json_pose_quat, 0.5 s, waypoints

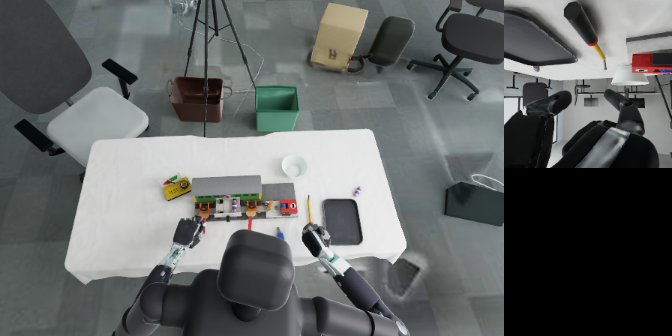R 314 -251 100, 86 -20 -47, 22 97 0, 39, tips 17 11 127, 21 79 147, 6 39 86, -11 34 83, -29 33 81. L 304 195 92, 69 -15 -71, 72 5 69, 17, tips -35 14 128, -32 65 144, -11 34 85, 6 36 82, 22 39 80. Camera -10 -12 1197, 46 2 -89, 7 -100 2
{"right": {"position": [0.314, -0.251, 0.100], "rotation": [0.510, 0.096, 0.853, -0.058], "gripper": 0.039, "thumb": [0.017, 0.011, 0.127], "index": [0.021, 0.079, 0.147], "middle": [0.006, 0.039, 0.086], "ring": [-0.011, 0.034, 0.083], "little": [-0.029, 0.033, 0.081]}, "left": {"position": [0.304, 0.195, 0.092], "rotation": [0.320, 0.659, 0.650, 0.205], "gripper": 0.017, "thumb": [-0.035, 0.014, 0.128], "index": [-0.032, 0.065, 0.144], "middle": [-0.011, 0.034, 0.085], "ring": [0.006, 0.036, 0.082], "little": [0.022, 0.039, 0.080]}}

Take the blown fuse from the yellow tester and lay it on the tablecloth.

{"right": {"position": [0.315, -0.251, 0.100], "gripper": 0.045, "thumb": [0.017, 0.012, 0.127], "index": [0.021, 0.078, 0.147]}, "left": {"position": [0.292, 0.155, 0.082], "rotation": [0.203, 0.829, 0.448, 0.267], "gripper": 0.000}}
